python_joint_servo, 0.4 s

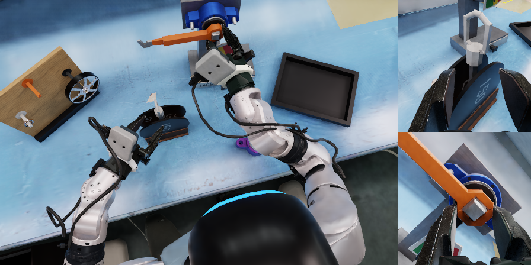R joints -46 -26 30 -33 -7 70 -8, 401 -71 247, 99 13 -2, 11 -72 69, 33. L joints -3 40 2 -37 -38 35 -22, 283 101 145, 71 -65 -26, -67 -74 1, 42. Camera 80 40 720, 27 -6 -96, -23 -97 0
right.servo_j([-0.811, -0.458, 0.524, -0.579, -0.127, 1.213, -0.131])
right.gripper.move(0.033)
left.servo_j([-0.047, 0.696, 0.042, -0.638, -0.671, 0.612, -0.392])
left.gripper.move(0.042)

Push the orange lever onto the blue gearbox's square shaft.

right.servo_j([-0.820, -0.460, 0.513, -0.537, -0.119, 1.173, -0.125])
right.gripper.move(0.000)
